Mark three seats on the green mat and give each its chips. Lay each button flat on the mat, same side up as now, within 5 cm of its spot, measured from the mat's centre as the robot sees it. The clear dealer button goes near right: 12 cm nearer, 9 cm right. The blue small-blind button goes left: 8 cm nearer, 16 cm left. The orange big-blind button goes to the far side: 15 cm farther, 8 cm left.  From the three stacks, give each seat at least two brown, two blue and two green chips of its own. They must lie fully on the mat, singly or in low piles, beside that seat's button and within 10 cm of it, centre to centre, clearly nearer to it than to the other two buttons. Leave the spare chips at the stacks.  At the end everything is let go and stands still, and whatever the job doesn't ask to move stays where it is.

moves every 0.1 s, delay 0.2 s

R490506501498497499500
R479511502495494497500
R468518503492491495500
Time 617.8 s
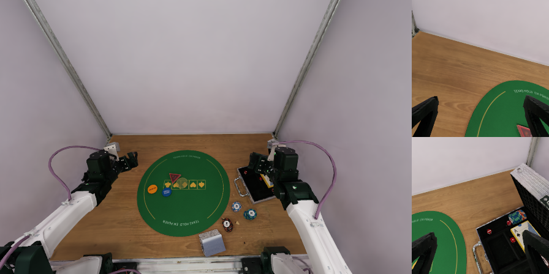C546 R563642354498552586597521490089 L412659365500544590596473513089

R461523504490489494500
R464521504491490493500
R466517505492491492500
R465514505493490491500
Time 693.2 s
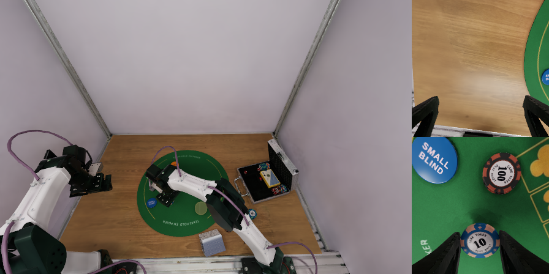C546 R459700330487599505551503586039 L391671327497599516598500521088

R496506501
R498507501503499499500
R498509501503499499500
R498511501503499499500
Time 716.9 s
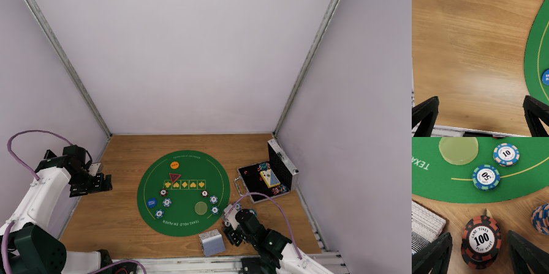C546 R528701306455576547571499570057 L391671327497599516598500521088

R500500503
R500499503
R499499503
R499499502
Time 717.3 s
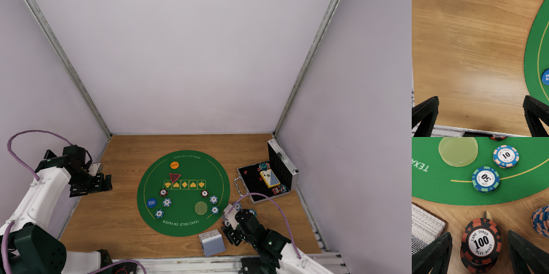C546 R528701306455576547571499570057 L391671327497599516598500521088

hold
R501500501499502500495
R501501501499501500495
R501501500499501500494
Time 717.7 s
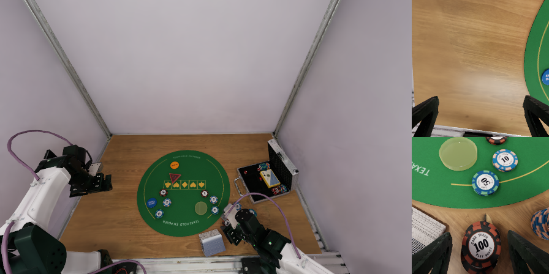C546 R527700307454575548572500569056 L391671327497599516598500521088

R500500500500500500494
R500499500500500500494
R500499500500500500494
R500499500500500500494
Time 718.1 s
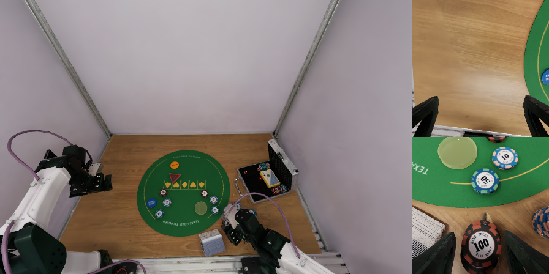C546 R527701307454575547572500569048 L391671327497599516598500521088

R500499500500500500494
R500499500500500500494
R500499500500500500494
R500499500500500500494
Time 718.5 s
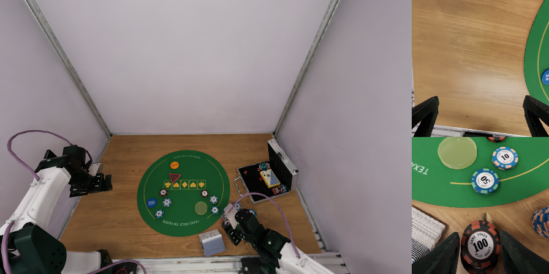C546 R527701307454575548572500569040 L391671327497599516598500521088

R500499500500500500495
R500499500500500500495
R499488501500500500507
R498477502
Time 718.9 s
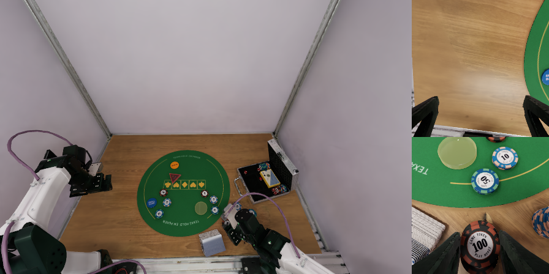C546 R527701307454575548572500569039 L391671327497599516598500521088

R487473512
R476473522
R474482524500499500500
R468487527
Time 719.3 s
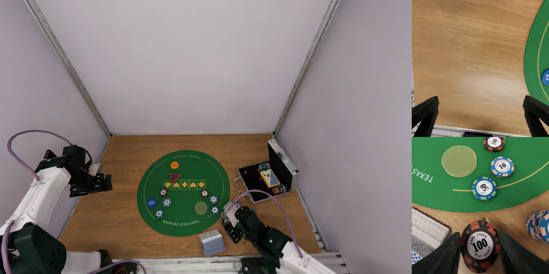C546 R526696308455576547573500569039 L391671327497599516598500521088

R463483532504498504500
R456478538507498506500
R463479533507499506500
R463479532507499506500
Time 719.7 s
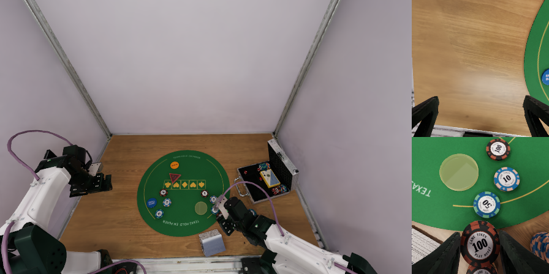C546 R519697314459581543572500569039 L391671327497599516598500521088

R462480533506499505500
R457482537505498504500
R464484530505498504500
R465484529505498504500
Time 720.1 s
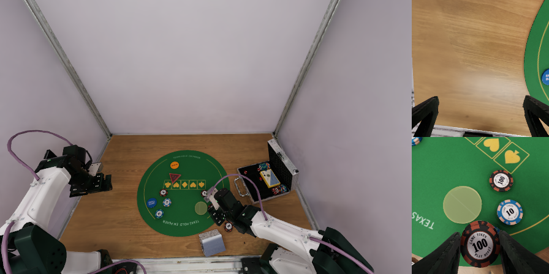C546 R510694322457579544572500570039 L391671327497599516598500521088

R464484529504498504500
R458485534504498503500
R465486527504498503500
R465487526504498503500
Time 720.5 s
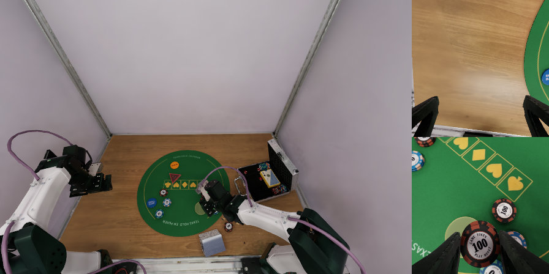C546 R501693330457579544571500570039 L391671327497599516598500521088

R465487526503498503500
R459487532503498502500
R467490525502498502500
R469492522
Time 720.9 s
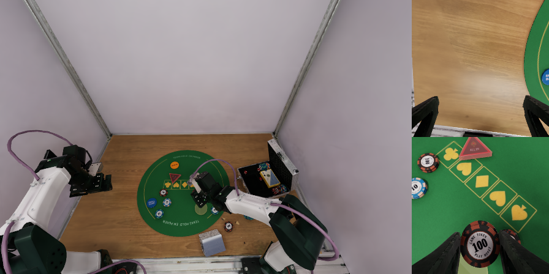C546 R489690340455577545571500571039 L391671327497599516598500521088

R469493522
R463493527
R469494521
R470495519500497500500
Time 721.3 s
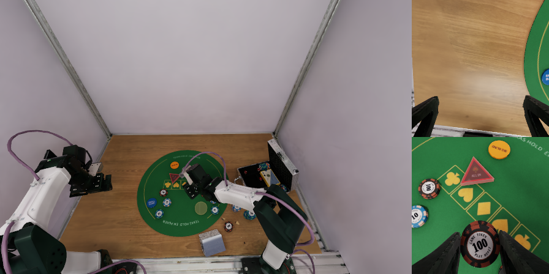C546 R481689347454576546571500571039 L391671327497599516598500521088

R469496519
R463495525500497499500
R469496519500497500500
R470499517499497499500
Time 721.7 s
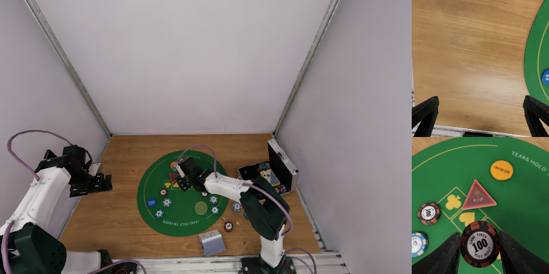C546 R472687355453576546570500571039 L391671327497599516598500521088

R470501518499497499500
R463500524499496499500
R470502517499496499500
R471506514499496499500
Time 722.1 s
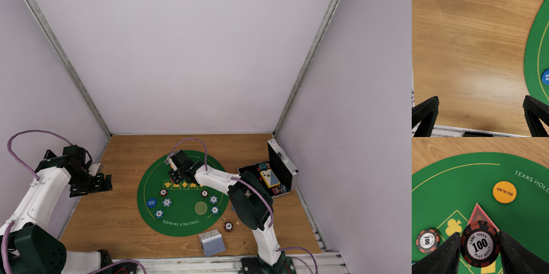C546 R461687364453575546570500571039 L391671327497599516598500521088

R470510514499496498500
R463511521499496499500
R470510515499496499500
R477518509499496499500
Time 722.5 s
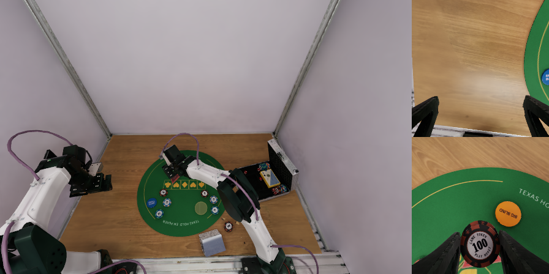C546 R454688371453575546570500572039 L391671327497599516598500521088

R483522503499496498500
R481521505500496499500
R481520505500495500500
R483515503500495500500
